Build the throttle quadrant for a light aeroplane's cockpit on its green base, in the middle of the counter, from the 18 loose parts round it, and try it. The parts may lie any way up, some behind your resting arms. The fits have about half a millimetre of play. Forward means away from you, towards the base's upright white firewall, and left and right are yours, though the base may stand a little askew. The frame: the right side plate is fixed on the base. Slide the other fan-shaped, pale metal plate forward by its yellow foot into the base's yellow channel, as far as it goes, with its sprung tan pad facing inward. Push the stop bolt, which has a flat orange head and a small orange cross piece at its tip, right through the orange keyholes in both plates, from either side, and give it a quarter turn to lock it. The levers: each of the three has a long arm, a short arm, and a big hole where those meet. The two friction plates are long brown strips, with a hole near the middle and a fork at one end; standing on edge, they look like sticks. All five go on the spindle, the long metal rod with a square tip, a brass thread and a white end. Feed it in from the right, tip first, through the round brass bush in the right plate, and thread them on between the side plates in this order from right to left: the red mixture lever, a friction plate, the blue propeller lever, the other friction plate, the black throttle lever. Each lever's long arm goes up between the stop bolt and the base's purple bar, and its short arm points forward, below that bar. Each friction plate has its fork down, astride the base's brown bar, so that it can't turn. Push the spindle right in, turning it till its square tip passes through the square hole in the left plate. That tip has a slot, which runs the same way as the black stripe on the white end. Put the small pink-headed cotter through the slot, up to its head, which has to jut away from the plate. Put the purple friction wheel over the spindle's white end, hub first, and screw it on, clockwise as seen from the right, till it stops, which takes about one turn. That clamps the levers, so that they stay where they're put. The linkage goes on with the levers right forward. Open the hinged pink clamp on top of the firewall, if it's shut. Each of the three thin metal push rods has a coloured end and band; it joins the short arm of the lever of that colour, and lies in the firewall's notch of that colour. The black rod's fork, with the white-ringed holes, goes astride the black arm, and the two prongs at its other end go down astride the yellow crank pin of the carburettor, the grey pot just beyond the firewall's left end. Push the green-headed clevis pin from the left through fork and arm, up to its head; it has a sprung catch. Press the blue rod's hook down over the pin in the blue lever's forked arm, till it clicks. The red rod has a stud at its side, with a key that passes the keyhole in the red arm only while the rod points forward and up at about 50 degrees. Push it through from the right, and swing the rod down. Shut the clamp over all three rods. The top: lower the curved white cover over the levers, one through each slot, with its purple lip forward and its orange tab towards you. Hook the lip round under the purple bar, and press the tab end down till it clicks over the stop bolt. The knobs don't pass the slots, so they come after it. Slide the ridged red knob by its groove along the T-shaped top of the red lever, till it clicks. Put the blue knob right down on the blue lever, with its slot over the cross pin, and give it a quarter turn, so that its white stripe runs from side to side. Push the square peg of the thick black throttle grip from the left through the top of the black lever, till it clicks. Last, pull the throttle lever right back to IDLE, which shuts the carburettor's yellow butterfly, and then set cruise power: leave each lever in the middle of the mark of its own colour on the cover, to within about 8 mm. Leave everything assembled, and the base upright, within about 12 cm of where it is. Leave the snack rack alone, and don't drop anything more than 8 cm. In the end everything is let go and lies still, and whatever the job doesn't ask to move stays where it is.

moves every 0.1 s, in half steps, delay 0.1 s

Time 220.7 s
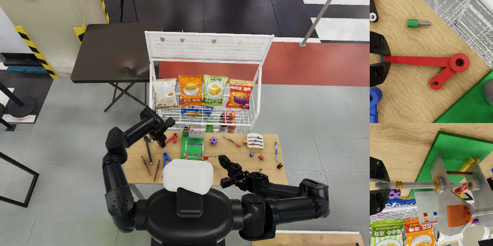C560 R550818381453543577502413550011e629725297 L458833406502600503569500427014e421731351

L504502499500502500487
L500500500500500500487
L504500497
hold
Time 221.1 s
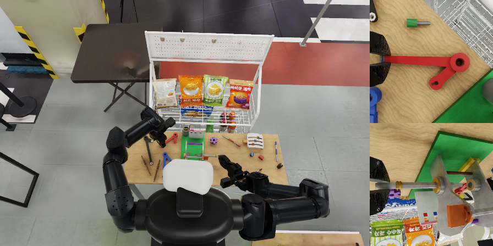C560 R550818381453543577502413550011e629725297 L458833406502600502568500427014e422730351

hold
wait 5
L500470500
L500438500
L505420507511508502490
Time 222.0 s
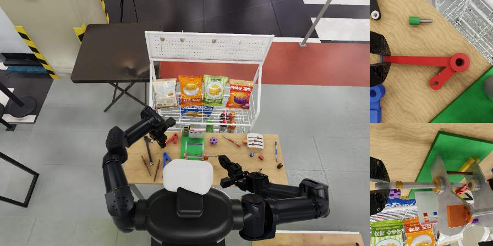C560 R550818381453543577502413550011e629725297 L459830405502600501568499427014e421729351

L513420504515514503490
L524420496519520505490e469462498
L524418500526524507490e471458497
L522424496526526509490
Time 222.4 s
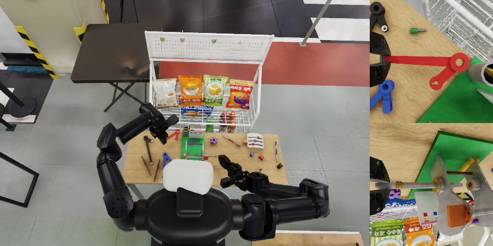C560 R550818381453543577502413550011e629725297 L462813405499599513560511421014e415723351

L521430494524526510490
L521438494524528508490
L517444495524528508490e477454494
L511456494524530508490e474450493
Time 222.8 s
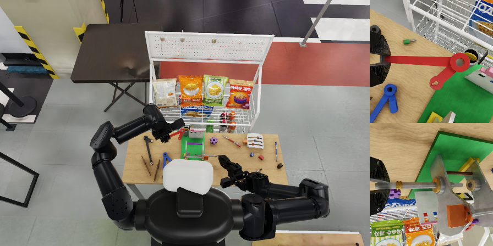C560 R550818381453543577502413550011e629725297 L466800404497595531542529414014e410718350

L505464495522532510490
L504472491520530510490
L508472490520532509490
L506474491520532509490e473456485
